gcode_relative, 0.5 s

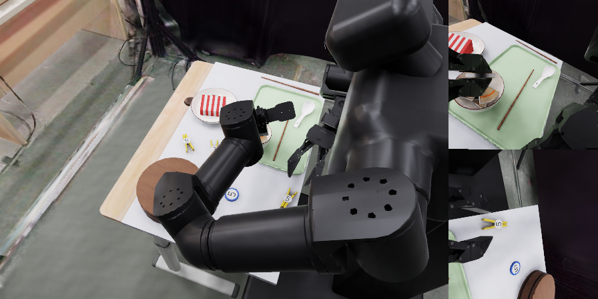R 87 -110 58, 19 77 -61, 97 -23 0, 49. L 257 -234 116, 6 -65 -75, -48 65 -60, 9. Camera 128 427 909, 21 -54 -82, -93 -36 0

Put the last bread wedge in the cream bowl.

T1 G91 G1 X2.8 Y16.4 Z-33.0 A-0.1 B0.0 C0.0 S49.3
T2 G91 G1 X-0.7 Y-6.7 Z-20.6 A0.0 B0.0 C0.0 S0.0
